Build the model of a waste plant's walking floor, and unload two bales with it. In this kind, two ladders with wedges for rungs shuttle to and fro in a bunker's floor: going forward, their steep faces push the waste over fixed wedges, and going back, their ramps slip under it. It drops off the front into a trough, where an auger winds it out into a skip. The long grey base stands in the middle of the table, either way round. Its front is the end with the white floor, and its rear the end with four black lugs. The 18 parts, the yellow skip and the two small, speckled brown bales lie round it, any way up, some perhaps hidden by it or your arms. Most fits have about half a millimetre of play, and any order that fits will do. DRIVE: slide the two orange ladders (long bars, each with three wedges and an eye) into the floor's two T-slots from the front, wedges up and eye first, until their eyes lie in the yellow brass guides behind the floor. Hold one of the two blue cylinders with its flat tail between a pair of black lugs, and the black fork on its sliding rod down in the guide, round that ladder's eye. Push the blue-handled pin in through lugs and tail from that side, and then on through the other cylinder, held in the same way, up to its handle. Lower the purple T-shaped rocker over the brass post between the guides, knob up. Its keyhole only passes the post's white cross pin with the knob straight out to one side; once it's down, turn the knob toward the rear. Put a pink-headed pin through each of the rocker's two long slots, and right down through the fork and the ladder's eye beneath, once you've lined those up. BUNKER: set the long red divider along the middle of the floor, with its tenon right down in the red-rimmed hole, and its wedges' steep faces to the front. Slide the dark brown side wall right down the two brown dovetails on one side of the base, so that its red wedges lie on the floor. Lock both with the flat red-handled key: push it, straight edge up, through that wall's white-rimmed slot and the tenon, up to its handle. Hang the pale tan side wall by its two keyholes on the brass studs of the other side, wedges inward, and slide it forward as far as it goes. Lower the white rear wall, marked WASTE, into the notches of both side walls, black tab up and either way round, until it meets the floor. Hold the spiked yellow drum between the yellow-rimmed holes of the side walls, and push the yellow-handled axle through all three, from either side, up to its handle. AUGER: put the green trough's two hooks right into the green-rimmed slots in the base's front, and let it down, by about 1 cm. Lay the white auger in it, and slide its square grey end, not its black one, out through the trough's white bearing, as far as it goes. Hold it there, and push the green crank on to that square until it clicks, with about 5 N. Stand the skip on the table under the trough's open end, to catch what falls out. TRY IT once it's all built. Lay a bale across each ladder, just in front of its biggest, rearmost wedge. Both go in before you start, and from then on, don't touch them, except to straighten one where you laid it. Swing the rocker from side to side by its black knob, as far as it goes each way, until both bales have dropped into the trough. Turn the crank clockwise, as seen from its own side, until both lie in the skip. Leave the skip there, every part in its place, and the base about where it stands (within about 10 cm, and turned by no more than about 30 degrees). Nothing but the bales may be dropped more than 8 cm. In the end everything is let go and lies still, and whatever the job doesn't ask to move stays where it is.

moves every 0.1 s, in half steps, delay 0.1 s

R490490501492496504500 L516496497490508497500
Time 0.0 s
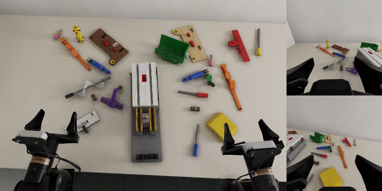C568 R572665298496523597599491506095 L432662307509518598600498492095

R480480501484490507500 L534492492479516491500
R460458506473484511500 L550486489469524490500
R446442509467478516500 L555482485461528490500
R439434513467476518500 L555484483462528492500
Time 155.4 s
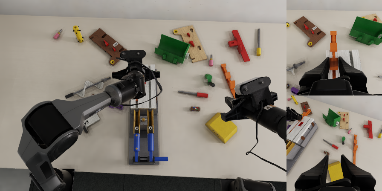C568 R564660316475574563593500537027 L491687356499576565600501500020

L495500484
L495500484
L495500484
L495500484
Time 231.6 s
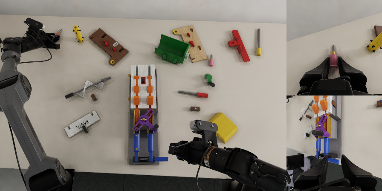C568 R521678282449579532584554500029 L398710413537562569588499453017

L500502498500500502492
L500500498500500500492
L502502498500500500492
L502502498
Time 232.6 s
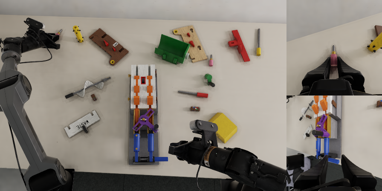C568 R521678282449579532584554500029 L398710413536563569589500454014

L502438500
L513420489496500496490
L525414477489498491490
L538418458477492483490
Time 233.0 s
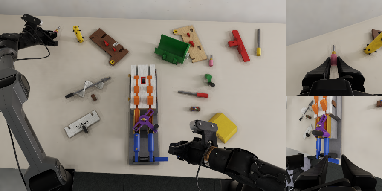C568 R521678282449579532584554500029 L398703412535564568589499455014

L545426446469486480490
L549442439465480478490
L549452439465476478490
L547462441465472478490
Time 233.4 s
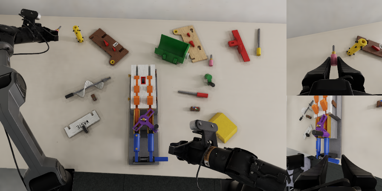C568 R521678282449579532584554500029 L405693404537571560592483464014

L545466444465470478490
L545470446467468480490
L547472445469468480490
L551474445471466480490
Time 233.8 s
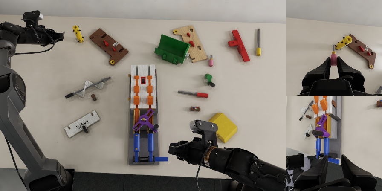C568 R521678282449579532584554500029 L413690394536578551593467484014

L551476447471466480490
L553476447471464480490
L553476449473464481490
L557478447473462481490
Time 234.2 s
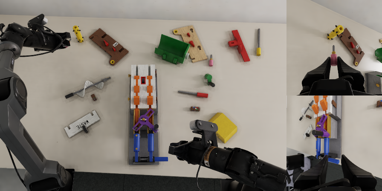C568 R521678282449579532584554500029 L422688385536583543590457508014

L559478449475462481490
L559478449475460481490
L559478449477460481490
L559476449477462481490
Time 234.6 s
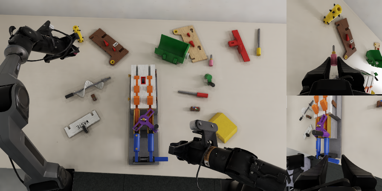C568 R521678282449579532584554500029 L433686375537586536581451533014

L561476449479462481490
L542480466485472489490
L542480464485472489490
L546480460485472487490
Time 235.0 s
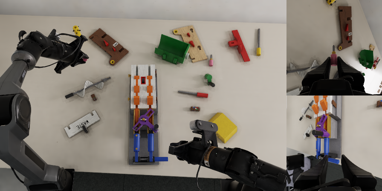C568 R521678282449579532584554500029 L442684366538587532568450554015

L540482466487476489490
L544482462485474487490
L550480457485472485490
L544480462485474487490
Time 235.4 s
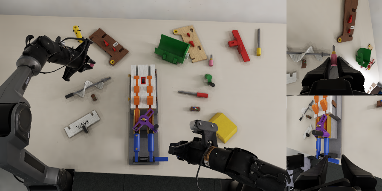C568 R521678282449579532584554500029 L450682358540587528557452567015

L548480457485474487490
L552478453483474485490
L548480453485476485490
L549480451483476485490
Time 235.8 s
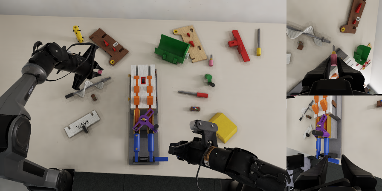C568 R521678282449579532584554500029 L458681350542587524545456578015

L551478447483476483490
L551478449483476483490
L551478445481476483490
L553476441479476483490
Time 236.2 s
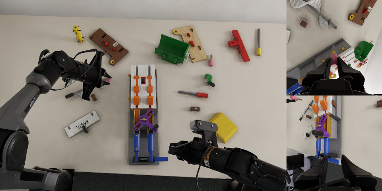C568 R521678282449579532584554500029 L466679340546586520532462587015

L551476439479476483490
L551476435479478483490
L548478431477480483490
L550478429475482483490
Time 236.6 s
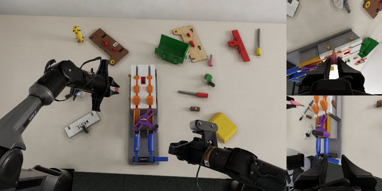C568 R521678282449579532584554500029 L475676329551585516519471594015

L534482452483486487490
L533482450483488487490
L535480440479488487490
L542478426475488485490
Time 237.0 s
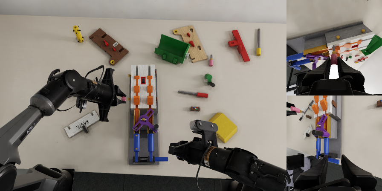C568 R521678282449579532584554500029 L481674320555583511510479597015

L531482446481490489490
L527484448481492489490
L523486451481494489490
L523486449481494489490
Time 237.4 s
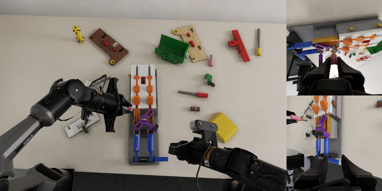C568 R521678282449579532584554500029 L486673311559580506505489599015

L522486455483496491490
L518488461488496493490
L513490475492496494490
L509498483494498496490
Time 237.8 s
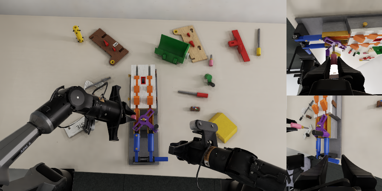C568 R521678282449579532584554500029 L489672304562578501502496600015

L506504492496498496490
L506506492
L506508494496498498490
L508508496
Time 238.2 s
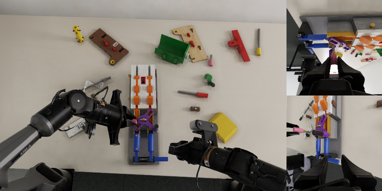C568 R521678282449579532584554500029 L489673301563578499502500600015

L508510498498498496490
L506508500
L504504502
L504500504
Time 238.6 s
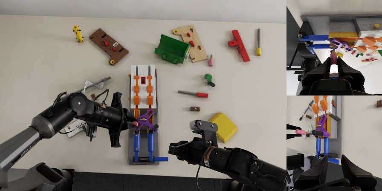C568 R521678282449579532584554500029 L490675299564577499501501600015

L502500506
L502500506
L502500506
L502500504
L502498504
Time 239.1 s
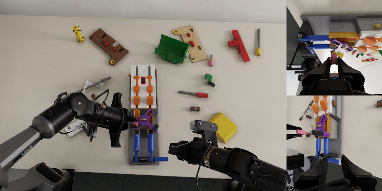C568 R521678282449579532584554500029 L490675299564577498501501600015

L502498504
L500498504
L500496504
L502496502
L502496502
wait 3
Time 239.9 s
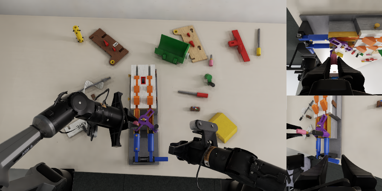C568 R521678282449579532584554500029 L490675300564577499501501600015

hold
L500506500
L500514500500502502490
L500512500
L500514500
L500518498
L500516498
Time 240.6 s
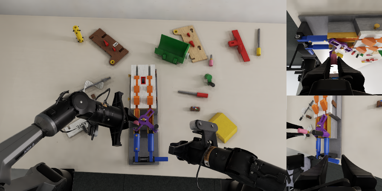C568 R521678282449579532584554500029 L491676301564577499502501600015

L500520496500500502490
L500522494
L500520494
L498514492
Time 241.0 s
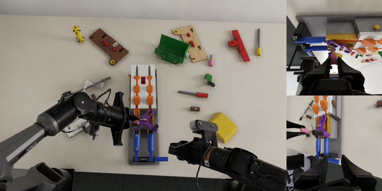C568 R521678282449579532584554500029 L491678301564577499501500600015

L498510492
L498508492
L498508492
L498508492
L498508492
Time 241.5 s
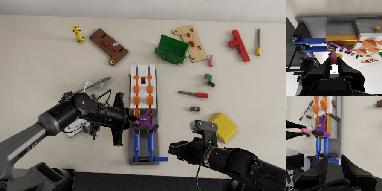C568 R521678282449579532584554500029 L491679301564577499501500600015

L498504496
L500502498
hold
hold
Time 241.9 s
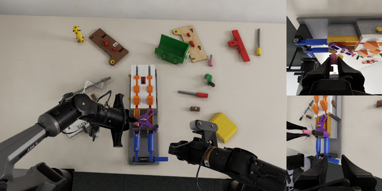C568 R521678282449579532584554500029 L491679300563577499501500600015

L500502498
L498504498500500502490
L498506498
L498506498
L498506498
L498506498
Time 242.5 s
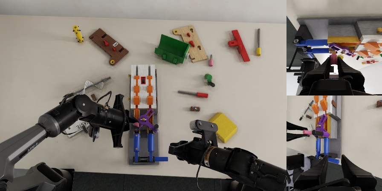C568 R521678282449579532584554500029 L491680300563578499501500600015

L500504500
L500504500
L500506500
L500506500
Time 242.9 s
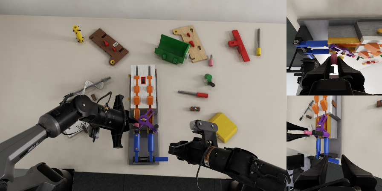C568 R521678282449579532584554500029 L490681300563578499501500600015

L500506500
L500504502
L502506500
L502506500
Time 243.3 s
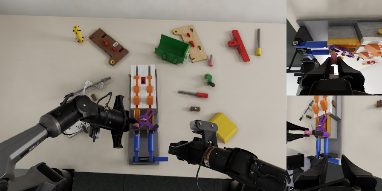C568 R521678282449579532584554500029 L490681300563578499502500600015

L500506500
hold
hold
hold
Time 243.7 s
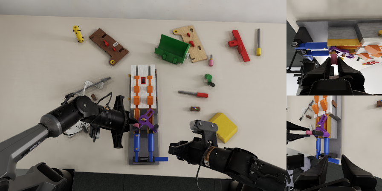C568 R521678282449579532584554500029 L490682300563578499502500600015

hold
L500504500
L500510500
L500512502
L500512502498498502490
L500512502
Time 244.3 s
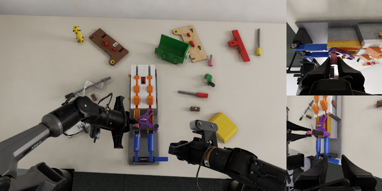C568 R521678282449579532584554500029 L490684300563578499501500600015

L500512502
L500510500
L500506500
L500504500
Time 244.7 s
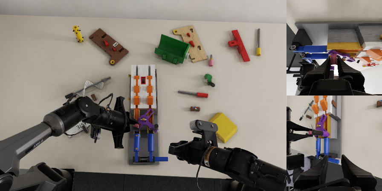C568 R521678282449579532584554500029 L491685300562578499501501600015

hold
L500504500
hold
L500504500
L500504500
hold
L500504500
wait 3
L500504500500498502514
L500504500500498502514
L500504500500498502511
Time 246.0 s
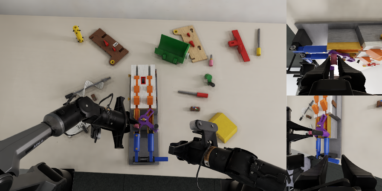C568 R521678282449579532584554500029 L491685300562578499501500600021

hold
hold
hold
hold
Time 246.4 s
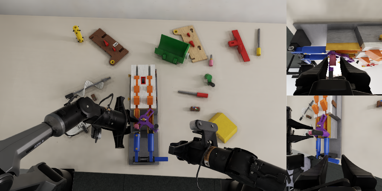C568 R521678282449579532584554500029 L491686301562579500500500600027

hold
hold
hold
R497496520492514502512 L488486501
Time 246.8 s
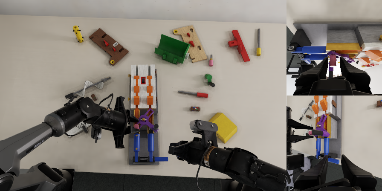C568 R521678282449579532584554500029 L491686301562579500500500600027

R494494538484528507512 L480474501
R491490555480540509507 L472462499
R489490561478542509500 L472454501
R491492565479544511500 L468450510510504497500
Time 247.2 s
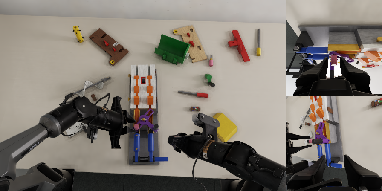C568 R521677288451580535580557483041 L487684300560580499500501600027

R496492566479546511500 L463448516520510499500
R500496566479546513500 L461454522530518502500
R502496570479546513500 L463460526538526504500
R506498572479544513500 L465468528544530506500
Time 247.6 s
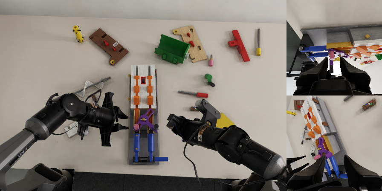C568 R521676299456581537570558457041 L481678302560580503505493600027

R506498572479546513500 L467470528546532506500
R512500571481546515500 L470472530546532508500
R516502571481546515500 L469476528545532510500
R522504573481544515500 L469476528545532510500
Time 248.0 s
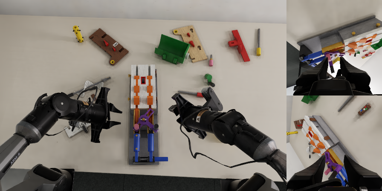C568 R523676310459582540552557436041 L476675306558581511521472594027

R522504575481546517500 L471476528545532512500
R526504575481546517500 L471476528545532512500
R530508575481546517500 L471476528545532514500
R536508574483544517500 L470476530545532516500
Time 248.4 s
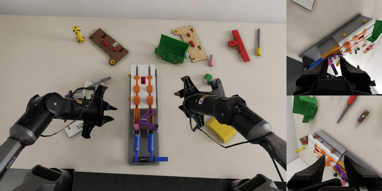C568 R527677323463582543528554421041 L471673309555581518538456581027

R538510572483544519500 L469476528545532518500
R542512570483544519500 L470476530545532518500
R546512570483546521500 L468474530545530518500
R550512569483544521500 L468474532545530520500
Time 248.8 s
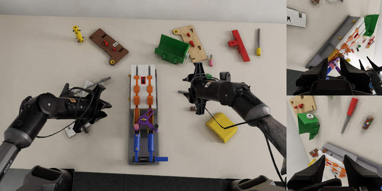C568 R534678335466582546502549413041 L467672312552582525555445563027

R554514567485544521500 L468474530543530522500
R537510546489530515500 L477478525533520516500
R538512544489530515500 L477476523533520516500
R545512548489532517500 L473474525535520516500
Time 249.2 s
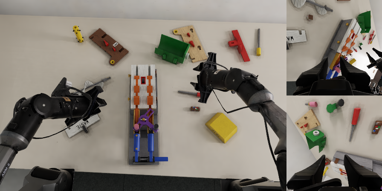C568 R543680345470582548478543413041 L463671315549582531569442544027

R536512540491528515500 L477476523531518514500
R542512542491530517500 L475476523531520516500
R548514545491532519500 L473476523533520518500
R544512540493528514500 L477476523531518516500
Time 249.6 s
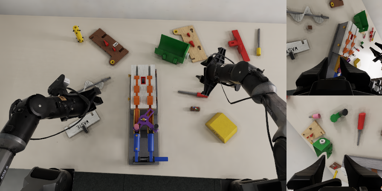C568 R550681352472582550460538416041 L459669317546581536577443529027

R548514539493530516500 L475474523531518518500
R554514541491532519500 L473474521531520520500
R548512537493528516500 L475476519529518518500
R554514537493530516500 L475474521531518520500
